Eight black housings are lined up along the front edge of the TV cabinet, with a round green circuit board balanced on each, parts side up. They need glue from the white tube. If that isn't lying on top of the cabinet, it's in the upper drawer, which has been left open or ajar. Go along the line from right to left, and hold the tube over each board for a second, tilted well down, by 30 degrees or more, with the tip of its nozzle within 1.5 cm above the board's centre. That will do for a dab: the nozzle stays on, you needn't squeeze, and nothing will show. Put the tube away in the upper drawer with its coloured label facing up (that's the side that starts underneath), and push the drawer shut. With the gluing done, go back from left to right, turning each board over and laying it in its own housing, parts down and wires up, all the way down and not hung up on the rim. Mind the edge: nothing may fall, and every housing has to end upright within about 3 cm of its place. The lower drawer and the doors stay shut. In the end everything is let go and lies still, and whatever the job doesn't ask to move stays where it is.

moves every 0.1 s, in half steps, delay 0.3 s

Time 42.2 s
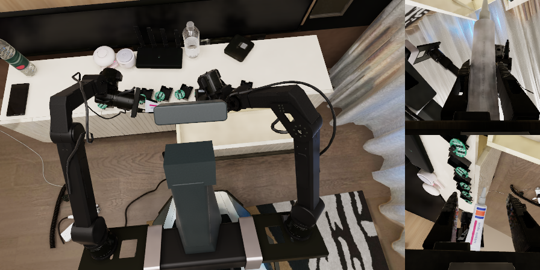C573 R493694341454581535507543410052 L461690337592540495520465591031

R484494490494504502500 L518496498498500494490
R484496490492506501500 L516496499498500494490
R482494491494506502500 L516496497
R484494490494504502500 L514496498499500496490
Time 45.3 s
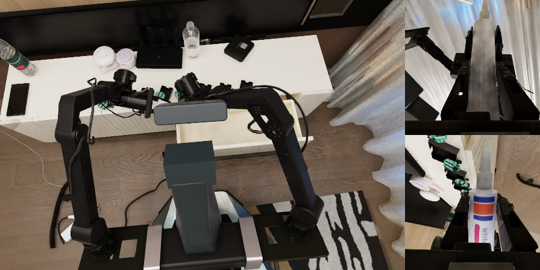C573 R478699339454584529494530405029 L473689336595529493516470594031

L500502500500500500518
hold
hold
hold
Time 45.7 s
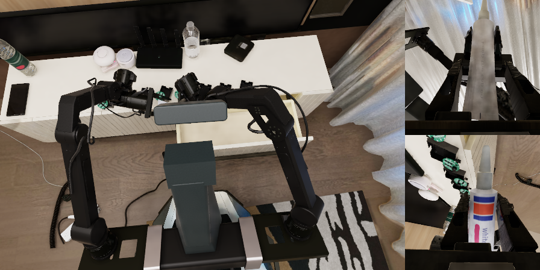C573 R478699339453584528495530405029 L473689336595529493516470594052

hold
L481494500
L461488502
R513510500498502494490 L439482507
R527520499496502489490 L430482511
R523516501497500491490 L452490507
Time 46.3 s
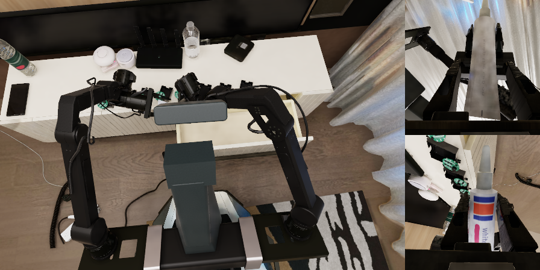C573 R478699339453584528495530405029 L471688336596528492517469593054

R537526505497500484490 L463492508
R554540503495500478490 L465490503
R547536501496502480490 L470494506
R549538501495502478490 L483498506
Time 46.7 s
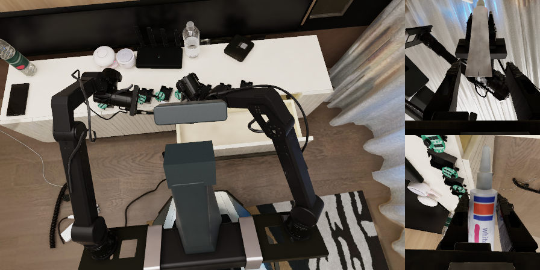C573 R481701338458587527497528404029 L460685337595529493516468593054

R555542501494500477490 L496500501
R557544500494500475490
R564548502493502473490
R565548500493502473490
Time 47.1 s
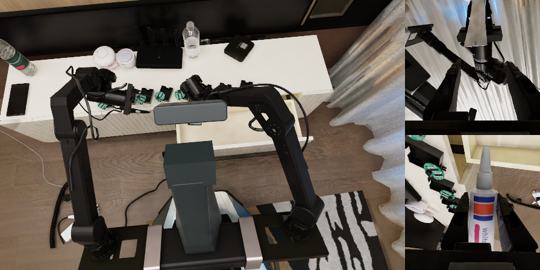C573 R489707339469592525500526404029 L456684338595529493516469594054

R561546501494502475490
R563548500491500473490
R565550500491500472490
R563550498493502473490
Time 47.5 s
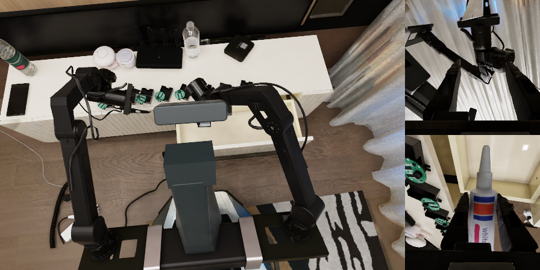C573 R501716339487597521504522403029 L456684338595529493516469594054

R561548501494502475490
R563548500493500473490
R563548498491500473490
R562550496491502473490
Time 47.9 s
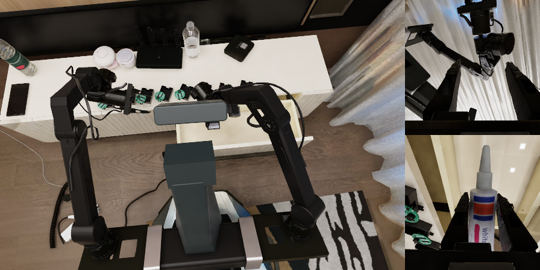C573 R513724339504598517507517402029 L456684338595529493516469594054

R565550500493502473490
R563548500493500473490
R561552499491502472490
R556554498491502472490
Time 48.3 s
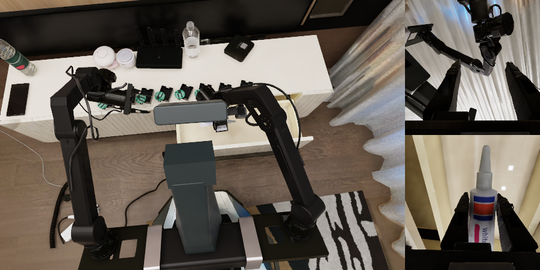C573 R523731338519597513509511401029 L456684338595529493516469594054

R549554496492500475490
R532554496494500481490
R515550495495500485490
R505544496496500489490
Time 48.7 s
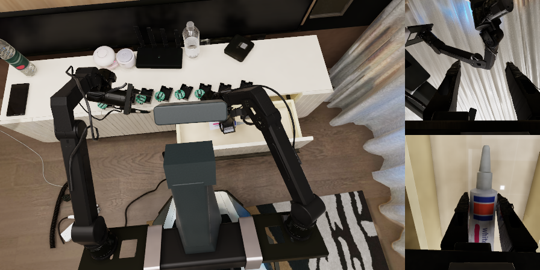C573 R535741339539592508510505401029 L456684338595529493516469594054

R503538497497500491490
R503530497497502492490
R504520499
R504516499
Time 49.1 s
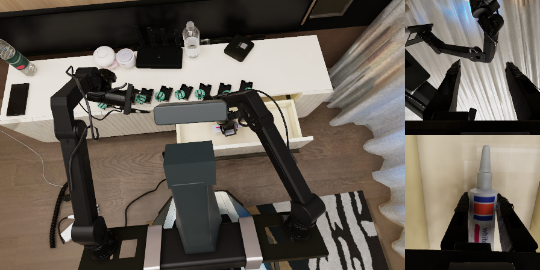C573 R538749338547588506511501401029 L456684338595529493516469594054

R504516501
R504516501
R504518501
R504516501
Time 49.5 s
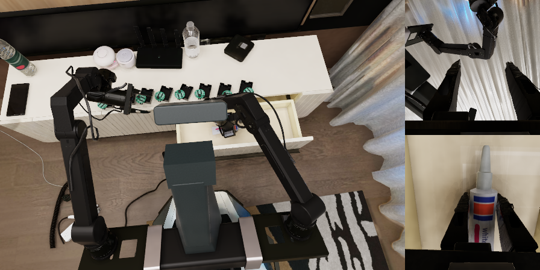C573 R538752338549587505510500401029 L456684338595529493516469594054

R503512501
R503506501
R503502503499500498520
R503500503499500498520
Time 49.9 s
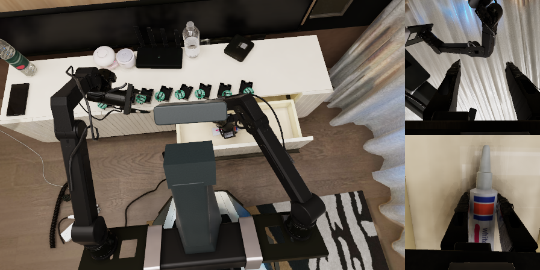C573 R538755337549587504510499400029 L456684338595529493516469594054

R503500503500500500515
hold
hold
hold
